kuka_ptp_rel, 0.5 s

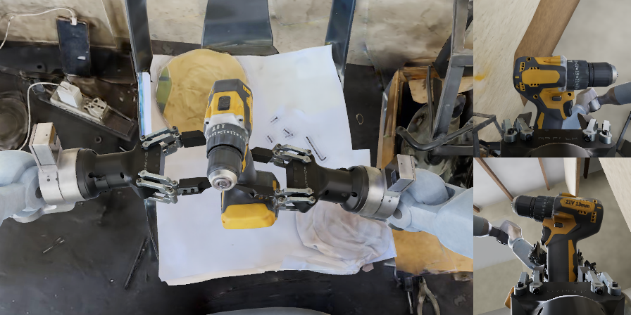R joints -20 37 -62 91 86 45 -53, 350 1 292, 17 92 35, 96 -8 -25, 49. L joints 154 35 -76 -96 -107 -31 64, 359 28 329, -1 -99 14, -90 7 44, 73. Camera 113 27 1291, 25 -2 -97, -9 -100 0

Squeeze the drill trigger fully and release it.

R: GRIP(6.8)
L: PTP_REL {A1 -0.04, A2 1.45, A3 -0.24, A4 -1.68, A5 0.58, A6 -0.95, A7 -3.73}
L: GRIP(74.2)
